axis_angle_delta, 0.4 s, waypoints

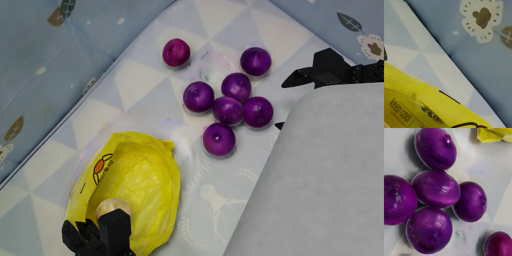R 218 -276 111, 53 31 -79, 51 -86 0, 91. L 373 226 76, 82 11 -56, -27 -79 -55, 6. Camera 170 56 871, 19 -20 -96, -73 -69 0

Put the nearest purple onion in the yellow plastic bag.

right position: 2.3 0.8 -6.0; rotation: -0.53 0.82 -0.22 1.4; gripper: 9.2
left position: 0.0 0.0 0.0; rotation: 0.74 0.54 0.40 0.1; gripper: 0.0
